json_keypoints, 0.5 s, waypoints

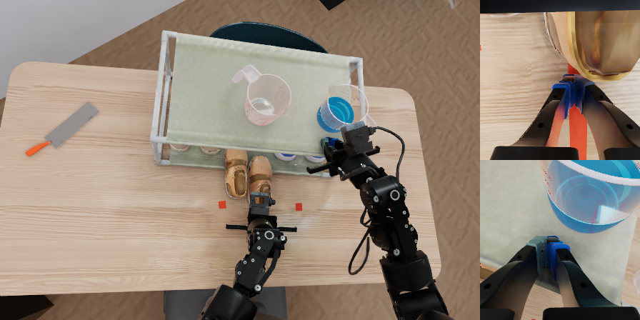R 385 -112 200, 73 23 -64, 30 -95 0, 0. L 231 9 16, 31 -9 -95, -6 -100 7, 0. Camera 155 199 864, 27 -17 -95, -2 -99 17
{"right": {"points": [297.2, -139.5, 277.6, 381.9, -102.8, 200.3, 387.9, -121.9, 200.3]}, "left": {"points": [194.2, 19.5, 130.2, 230.2, -1.1, 17.2, 231.4, 18.8, 15.7]}}

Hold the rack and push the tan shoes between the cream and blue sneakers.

{"right": {"points": [294.7, -140.0, 269.7, 376.2, -104.0, 188.6, 382.2, -123.1, 188.6]}, "left": {"points": [228.5, 21.1, 137.3, 281.7, -0.3, 31.5, 283.1, 19.6, 30.0]}}
